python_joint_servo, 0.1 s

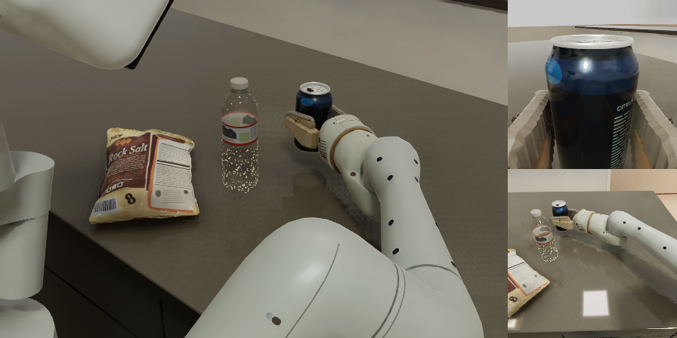R joints -18 41 60 71 56 23 -90, 698 99 92, 49 87 -1, 87 -49 -2, 69. Camera -160 -488 575, 66 56 -50, 65 -76 0
arm.servo_j([-0.322, 0.718, 1.051, 1.240, 0.985, 0.403, -1.578])
arm.gripper.move(0.069)

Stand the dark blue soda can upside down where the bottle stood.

arm.servo_j([-0.311, 0.696, 1.038, 1.231, 0.985, 0.411, -1.566])
arm.gripper.move(0.063)
